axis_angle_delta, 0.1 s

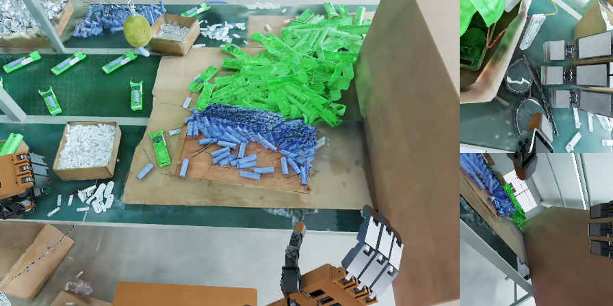R 327 -425 158, 94 3 -34, -3 100 0, 114, tips -129 -30 147, -226 -162 111, -203 -195 108, -176 -221 96. L 448 462 18, 7 24 -97, 95 -30 -1, 19, tips -133 67 122, -123 95 116, -91 113 118, -68 137 107. Camera 65 -226 884, 56 5 -83, 5 -100 -3

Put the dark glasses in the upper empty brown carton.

right position: -0.1 -0.2 -0.1; thumb: 0.0 0.0 0.0; index: 0.1 0.1 0.1; middle: 0.1 0.0 0.1; ring: 0.1 0.0 0.0
left position: -0.1 -0.1 -0.3; rotation: 0.52 -0.50 -0.70 0.2; gripper: 1.1; thumb: 0.0 0.2 -0.2; index: 0.3 -0.3 -0.3; middle: 0.8 -0.8 -0.5; ring: 0.7 -0.8 -0.5
